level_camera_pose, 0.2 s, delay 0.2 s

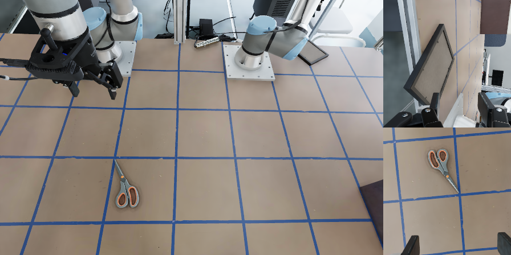R -216 428 330, -1 100 -8, -100 -1 5, 87. L 745 674 1169, -15 39 -91, -3 -92 -39, 50. Camera 802, 5 87 50, 100 -5 0
R446607332499600492400499505087 L686669542485539409497408461050

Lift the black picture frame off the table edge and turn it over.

L683678548494537407497407463050
